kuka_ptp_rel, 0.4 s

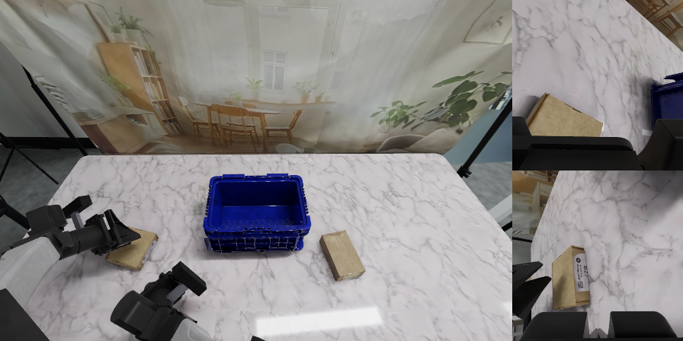R joints 66 126 82 4 34 91, 285 282 47, 77 37 -53, -27 -56 -78, 0. L joints 34 110 77 -28 42 2, 403 357 79, 67 -35 -65, 12 -81 57, 44. Camera 102 -10 715, 68 1 -74, 2 -100 0

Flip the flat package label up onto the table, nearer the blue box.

R: PTP_REL {A1 -0.11, A2 1.37, A3 0.72, A4 0.80, A5 -0.11, A6 -0.04}
L: PTP_REL {A1 0.22, A2 0.53, A3 -0.57, A4 1.04, A5 0.24, A6 0.01}
L: GRIP(43.2)
